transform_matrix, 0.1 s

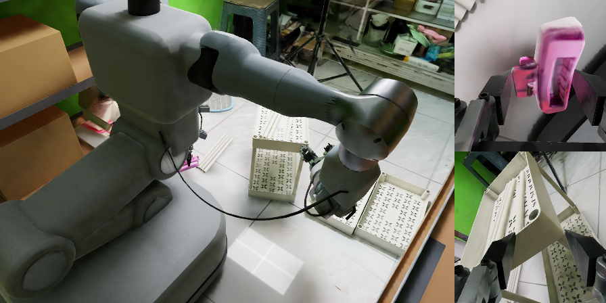R 312 -345 324, 74 60 -31, 29 -70 -65, 49. L 179 97 105, -34 -26 -90, -62 -66 43, 52. Camera -498 -622 1054, 59 45 -67, 61 -79 0
right matrix: 0.607 0.291 0.739 0.312 -0.388 -0.704 0.596 -0.345 0.693 -0.648 -0.314 0.324; gripper: 0.049
left matrix: 0.705 -0.620 -0.344 0.179 -0.706 -0.658 -0.261 0.097 -0.064 0.427 -0.902 0.105; gripper: 0.052

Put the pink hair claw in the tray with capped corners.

right matrix: 0.661 0.295 0.690 0.288 -0.351 -0.691 0.632 -0.344 0.664 -0.659 -0.353 0.308; gripper: 0.050
left matrix: 0.774 -0.541 -0.329 0.180 -0.631 -0.698 -0.338 0.062 -0.047 0.470 -0.882 0.110; gripper: 0.010
